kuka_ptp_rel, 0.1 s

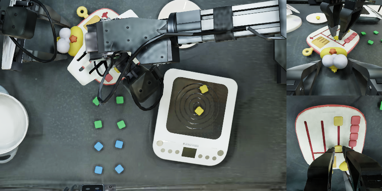R joints 4 25 4 -1 59 -128, -27 -16 35, 1 3 -100, -68 73 2, 13. L joints 5 19 58 16 -50 -7, -10 58 17, -14 -87 -47, -99 13 5, 54. Camera -114 -1 884, 0 -11 -99, 0 -99 11

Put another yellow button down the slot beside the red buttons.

R: PTP_REL {A1 0.20, A2 -0.15, A3 0.21, A4 -0.01, A5 -0.02, A6 0.17}
R: GRIP(0.0)
L: GRIP(14.3)
